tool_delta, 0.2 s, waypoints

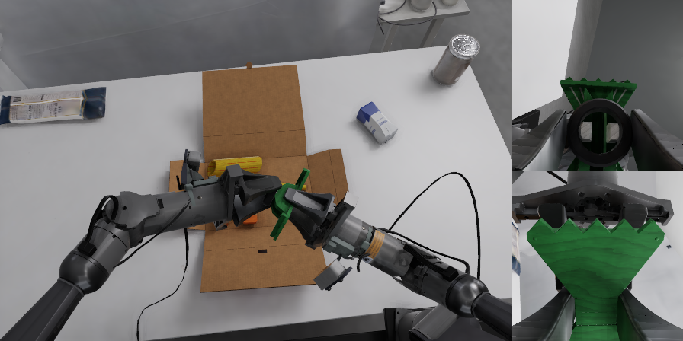R 36 585 221, -88 -18 44, 27 -95 15, 27. L 1 578 238, 91 28 30, 23 -95 18, 43. Camera 875, -3 90 43, 100 3 0

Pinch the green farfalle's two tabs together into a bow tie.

R500499499500500499473 L498500500501499500513
